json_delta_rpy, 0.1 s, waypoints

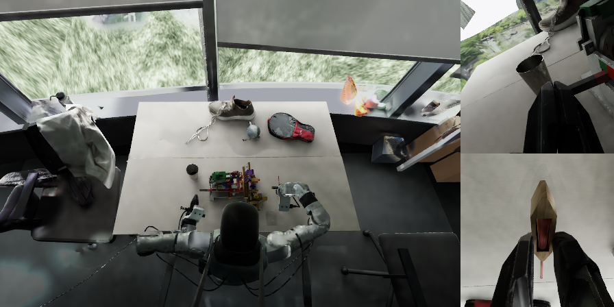R 288 -202 58, 25 3 -97, -2 100 2, 15. L 211 189 119, 100 -4 -9, -8 -89 -45, 0. Camera -92 37 1154, 46 1 -89, 7 -100 2

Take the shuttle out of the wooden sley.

{"right": {"position": {"x": 0.3, "y": -4.0, "z": -12.0}, "rotation": {"roll": -0.5, "pitch": 0.0, "yaw": -0.4}, "grip": 0.00}, "left": {"position": {"x": 0.1, "y": 0.1, "z": 0.1}, "rotation": {"roll": 0.1, "pitch": 0.2, "yaw": -0.2}}}
